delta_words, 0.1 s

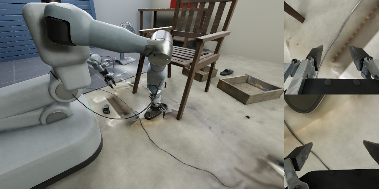R 113 693 736, 11 99 -1, 98 -11 -15, 101. L -276 622 1104, 45 89 0, -28 14 -95, 51. Camera 783, 0 54 84, 100 0 0

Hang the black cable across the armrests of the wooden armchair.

R left 4 up 1 near 32 tipnear 2 ccw 9 tipleft 1 L right 8 down 13 away 1 tipaway 1 cw 5 tipleft 5 close 1
